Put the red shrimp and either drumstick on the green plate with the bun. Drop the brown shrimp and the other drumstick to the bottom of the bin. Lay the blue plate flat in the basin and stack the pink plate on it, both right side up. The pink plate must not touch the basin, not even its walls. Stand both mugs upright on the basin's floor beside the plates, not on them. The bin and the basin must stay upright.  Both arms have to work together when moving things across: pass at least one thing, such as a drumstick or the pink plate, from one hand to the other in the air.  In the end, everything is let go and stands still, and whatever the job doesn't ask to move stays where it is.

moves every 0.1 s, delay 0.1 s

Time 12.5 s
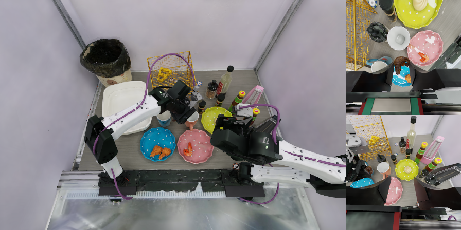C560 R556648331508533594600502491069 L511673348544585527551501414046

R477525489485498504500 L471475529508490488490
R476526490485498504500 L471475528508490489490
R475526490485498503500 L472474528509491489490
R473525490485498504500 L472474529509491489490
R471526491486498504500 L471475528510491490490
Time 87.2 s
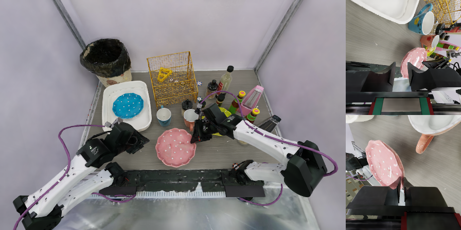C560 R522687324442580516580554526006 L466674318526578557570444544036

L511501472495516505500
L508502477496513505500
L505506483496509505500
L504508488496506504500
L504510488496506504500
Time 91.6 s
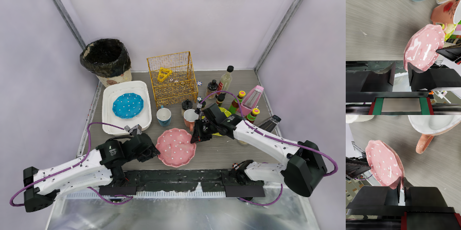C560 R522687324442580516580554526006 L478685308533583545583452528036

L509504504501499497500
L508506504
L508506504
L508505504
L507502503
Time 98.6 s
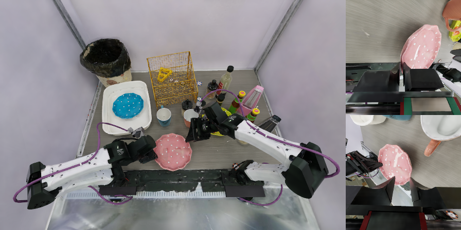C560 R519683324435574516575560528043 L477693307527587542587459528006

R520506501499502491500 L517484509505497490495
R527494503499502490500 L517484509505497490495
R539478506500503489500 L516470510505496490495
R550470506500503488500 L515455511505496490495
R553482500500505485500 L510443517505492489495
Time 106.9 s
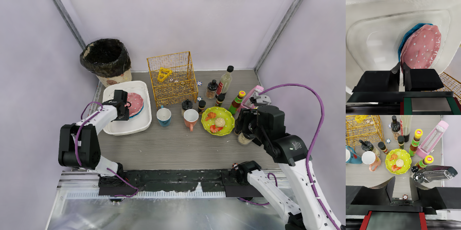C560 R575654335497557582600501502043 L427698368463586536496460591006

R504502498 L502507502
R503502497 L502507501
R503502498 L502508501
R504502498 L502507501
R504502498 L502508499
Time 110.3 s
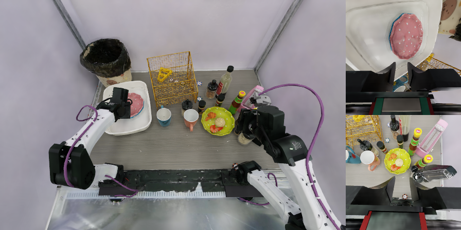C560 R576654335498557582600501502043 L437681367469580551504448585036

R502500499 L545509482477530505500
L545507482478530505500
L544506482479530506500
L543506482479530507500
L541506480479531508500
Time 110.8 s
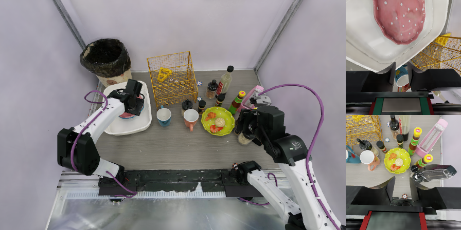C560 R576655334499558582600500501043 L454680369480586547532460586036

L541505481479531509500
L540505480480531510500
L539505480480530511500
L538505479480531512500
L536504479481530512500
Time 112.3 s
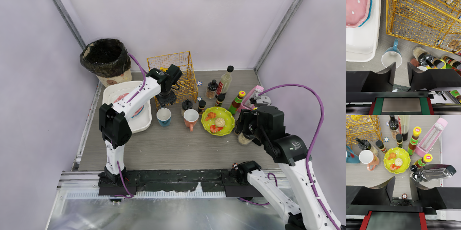C560 R576655334499558582600500501043 L492675372490592538587489548036

L504514481489511508500
L503513481489511508500
L503512482490511508500
L501511482490510507500
L497510482490508507500
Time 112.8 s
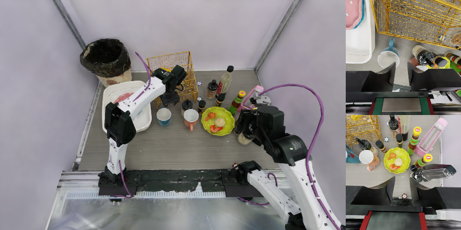C560 R576655334499558582600500501043 L496676372490592538591493541036

L495509482490507507500
L494509483491506506500
L494509482491506506500
L494510482491505506500
L494510482491505506500
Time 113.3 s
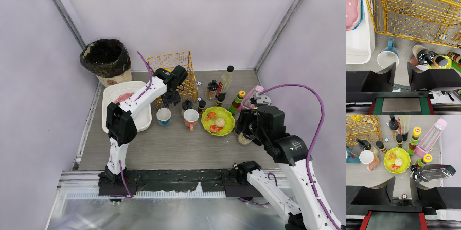C560 R576654334499558582600500501043 L496676372490592537592494539036

L494510482491505506500
L494510482491505506500
L494510482491505506500
L494510482491505506500
L494509483491505505500
L495508486492504504500
L496505491495502502500
L497502494497501501500
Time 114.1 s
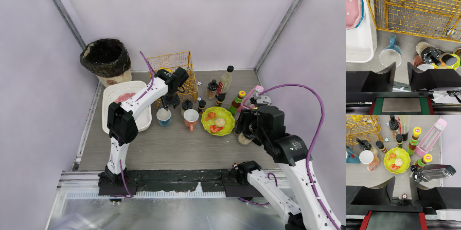C560 R576654334499558582600500501043 L495678369488594533593499536036

L498501495
L498501495
L499501495
L498501495
L498501495
L499501495
L499501495
L498501495
L498501495
L498501495
L498501495
L499504495
L500507494
L500508494
L501510495
L502509497
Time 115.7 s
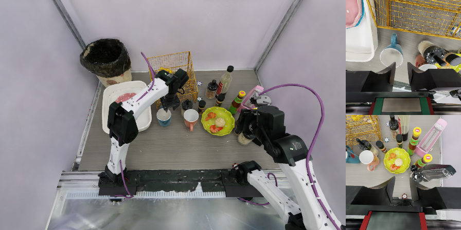C560 R576654334499558582600500501043 L495680367486594530594502535036

L503507499
L503507500
L504506501
L504505502
L504505502
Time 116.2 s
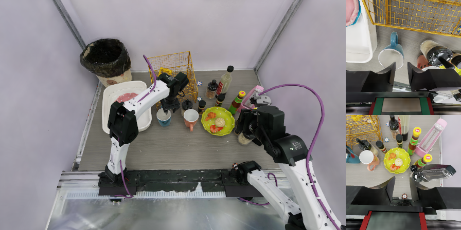C560 R576654334499558582600500501043 L494684366485595529594504535036

L504504502501499497500
L503504501
L503505501
L502508501
L502507501
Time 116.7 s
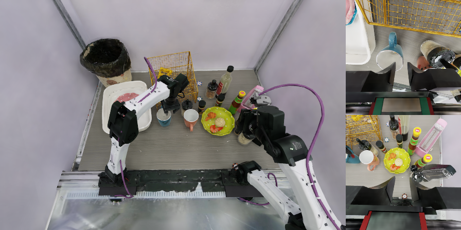C560 R576654334499558582600500501043 L495687366485595529594504535036

L502507502
L502507502502499498500
L502506502502499498500
L502506502502499498500
L502506503502499498500
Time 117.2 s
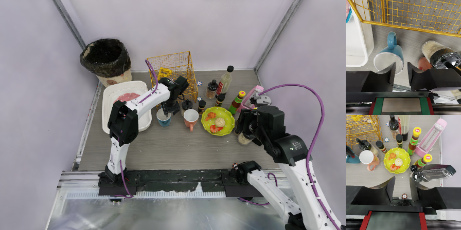C560 R576654334499558582600500501043 L495690366485595528594504535036

L502506502502499498500
L502503502502499498500
L502501502502499498500
L502499502502499498500
L502499502
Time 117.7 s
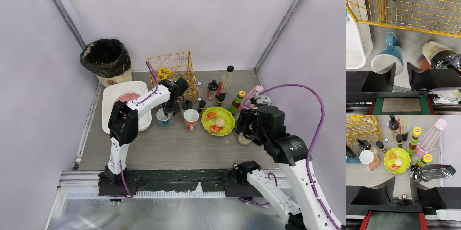C560 R576654334499558582600500501043 L495692366485595529594504535036

L501499501
hold
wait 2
L501499501
L501498501
L501496501
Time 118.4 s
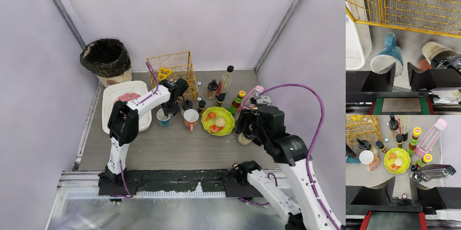C560 R576654334499558582600500501043 L495693366486595529594504535036

L501496501
L501496501
L501496501
L501496501
L501496501
L501496501
L501496501
L501496501
L500496500
L500496500
L500496500
L500496500
L500496500
L500496500
L500496500501499499464
L500496500501499499464
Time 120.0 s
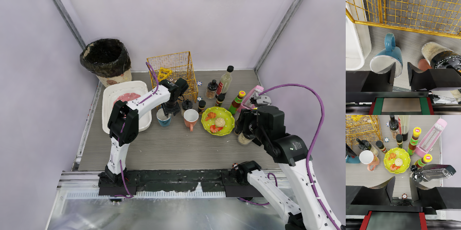C560 R576654334499558582600500501043 L495693367486595529594503535036

L500497500501499499476
L500497500501499499495
L500497501501500499494
L500497501501500499494
L500497501
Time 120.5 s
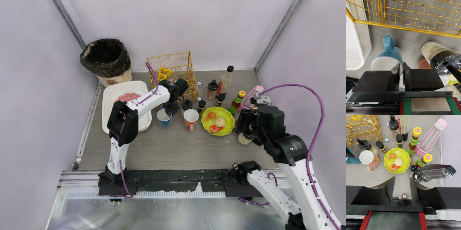C560 R576654334499558582600500501043 L495693366486595529594503535007

L500497501
L501484497
L502470493
L503448491
L503426491
L493416490502498499494
L479421486501496501494
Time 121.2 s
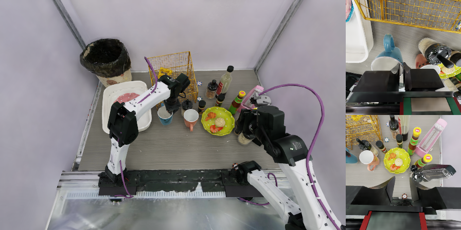C560 R576654334499558582600500501043 L498681366489594531594500534007

L463444478497493504494
L454458474495492505494
L449470477496490504494
L448475483499489503494
L448483485499489503494
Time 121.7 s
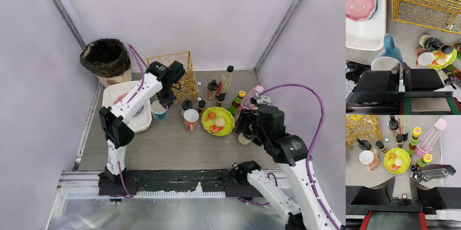C560 R576654334499558582600500501043 L489663360487595530592500540007

L450489488499489503494
L451494491500489502494
L451496494500489502494
L452496496501489502494
L455494500502489501494
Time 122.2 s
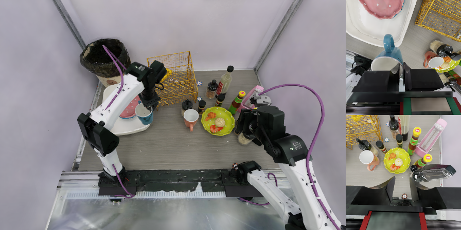C560 R576654334499558582600500501043 L471660355482595525585502552007

L456496501502490501494
L456498502502490501494
L455499502501491502494
L455499503501492502494
L456500505501492502494
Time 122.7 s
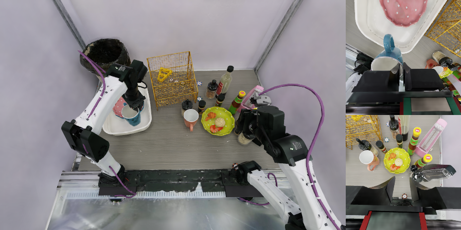C560 R576654334499558582600500501043 L456660355479595523576501565007

L456502506501493502494
L458507507500493502494
L459511508500494501494
L462517510500494501494
L465521511501495501494
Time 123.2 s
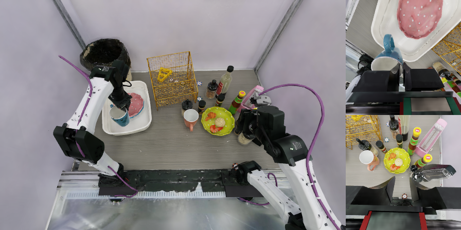C560 R576654334499558582600500501043 L438662356475595519565502576007

L469524514502495501494
L471525516502496501494
L480515515503498501494
L483516516503499501494
L486518515502499501494
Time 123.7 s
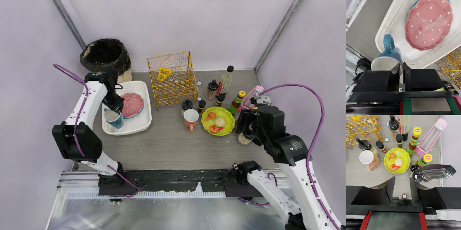C560 R576654334499558582600500501043 L428671359474595517558502581007

L486523513
L487518510
L490517510
L493517509
L494518507
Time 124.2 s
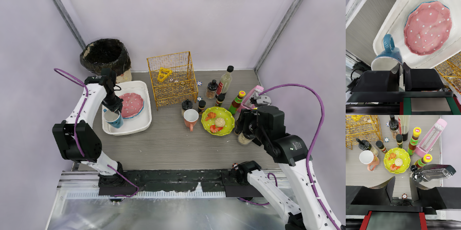C560 R576654334499558582600500501043 L425676361473594519556499583007

L494518506498501502494
L494517506
L493516506
L493517506
L493515505
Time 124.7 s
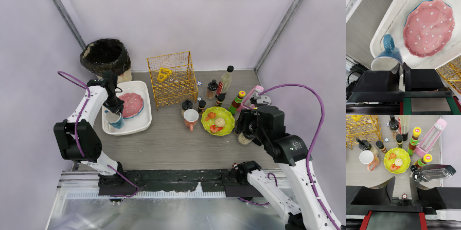C560 R576654334499558582600500501043 L425680362473594520556499583007

L493512505
L493509505497500502494
L493508505497500502494
L493507504497500502494
L493506504
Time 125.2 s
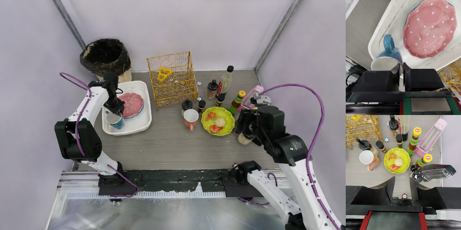C560 R576654334499558582600500501043 L425682362473594519556499583007

L493505504
L493505504
L493505504
L493505504
L493505504
L494504504
L495501503
L496497503
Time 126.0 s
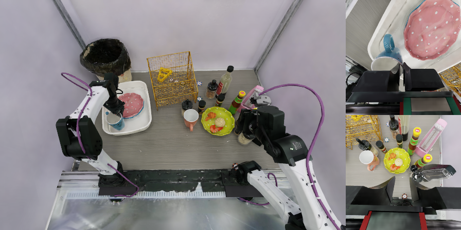C560 R576654334499558582600500501043 L425684362473595517556501583007

L497495503
L497495503
L497495503
L497495503
L497495503
L497495503
L497496503
L498497501
hold
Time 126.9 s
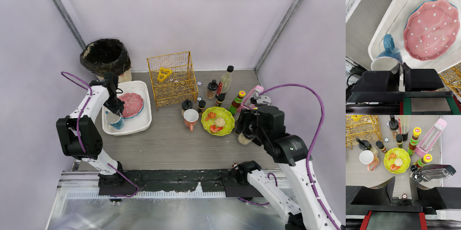C560 R576654334499558582600500501043 L424684363472595517556501583007

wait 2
L499505498
L499511496
L499517496
L499523495
L500525495
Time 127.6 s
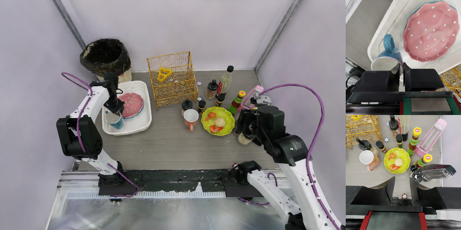C560 R576654334499558582600500501043 L424685364472594518556501583007

L500524496
L500519498
L500514498
L500509497
L500509496
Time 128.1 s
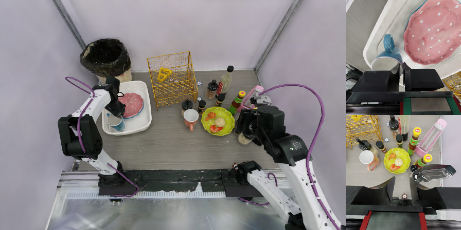C560 R576654334499558582600500501043 L424691363472594518556501583007

L500509494
L501509494
L501509493498500499522
L501509493498500499522
L501509493498500499520
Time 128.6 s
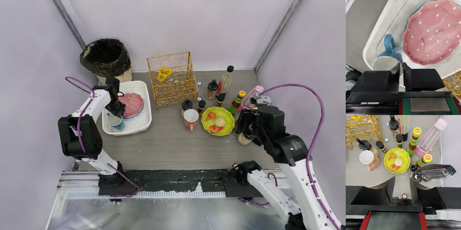C560 R576654334499558582600500501043 L423690364471594520556500583017

L502509492497500499500
L502510492497500499500
L502509493497500499500
L502508494
L503494494
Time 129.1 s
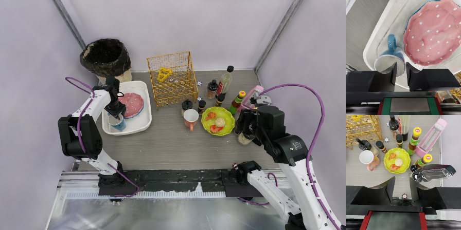C560 R576654334499558582600500501043 L423691364471594520556500583027

L503480494
L503457494498500498509
L504438495499500499509
L515443492498503499507
L527457485496505500500
L539481480494507500500
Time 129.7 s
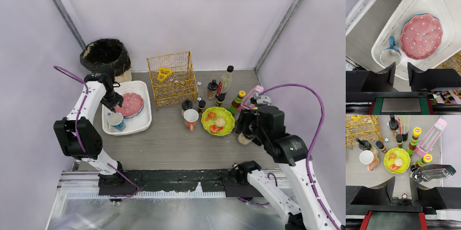C560 R576654334499558582600500501043 L423675367471593523556497583036

L547494480494508500500
L547499484497506500500
L545500489499505500500
L544500492501504500500
L544501493501504500500
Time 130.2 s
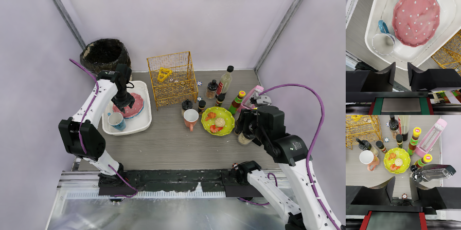C560 R576654334499558582600500501043 L440671363472593524568502573036

L544501494501504501500
L544502494501504501500
L544504495500504501500
L543507495499503501500
L542507495499503501500
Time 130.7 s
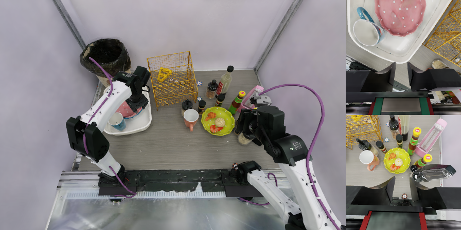C560 R576654334499558582600500501043 L457670362474591531576500565036

L542507495499504502500
L542506494500504502500
L543506494500504502500
L542506494500504502500
L542506494500504502500
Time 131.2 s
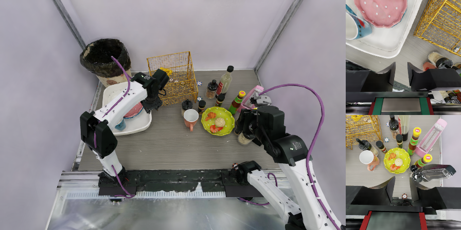C560 R576654334499558582600500501043 L473671362476590536582500557036

L541507494500504502500
L541507493500505502500
L541507493500505502500
L541507493500505503500
L541507493500505503500
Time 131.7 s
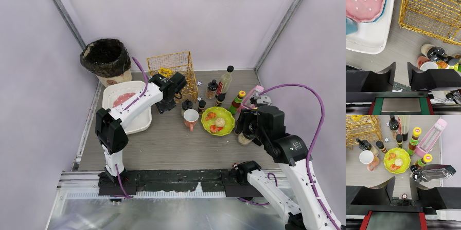C560 R576654334499558582600500501043 L490672361479589541588499548036

L540508493499505503500
L526508492498503503500
L523507492499502503500
L519507491499502503500
L521506492499502503500
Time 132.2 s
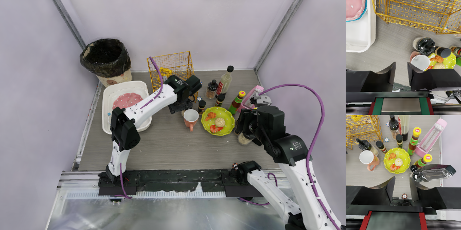C560 R576654334499558582600500501043 L504673361481588544592499540036

L518508492499502502500
L514511492498501503500
L509513492498500503500
L510512493
L510513493498500502500
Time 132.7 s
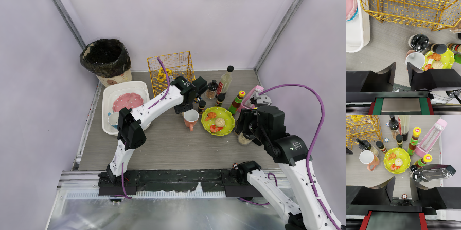C560 R576654334499558582600500501043 L510674361482587546593500537036

L511512493
L510512493499500501500
L511511494
L510510494
L508510495
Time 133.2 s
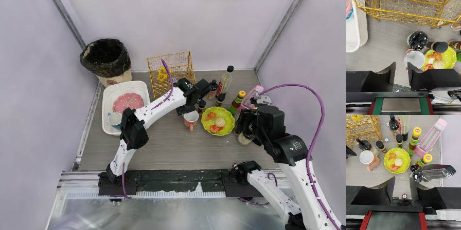C560 R576654334499558582600500501043 L512676360482587546594501535036

L507509496
L506507496
L506506496
L506506496
L506506496
L505507496
L505507496
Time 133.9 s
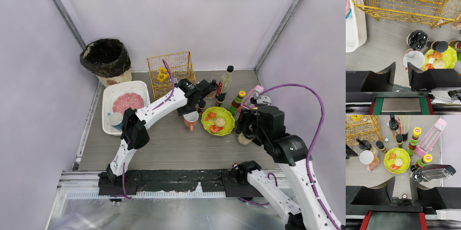C560 R576654334499558582600500501043 L513677360482587546594501535036

L504506496
L504505497
L503504497
L503504497
L503504497
L503504497
L503504497
L503504497
L503504497
L503504497
L501503498
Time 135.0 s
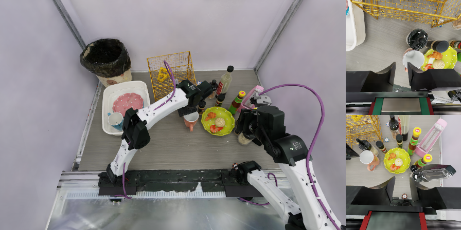C560 R576654334499558582600500501043 L514678360481587546593501535036

hold
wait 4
L500502499
L502505499
L502506499
L503509499
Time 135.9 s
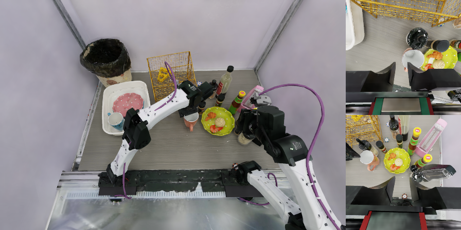C560 R576654334499558582600500501043 L514679359481587545593501536036

L503512499
L502513499
L501515498
L501515499
L501514499
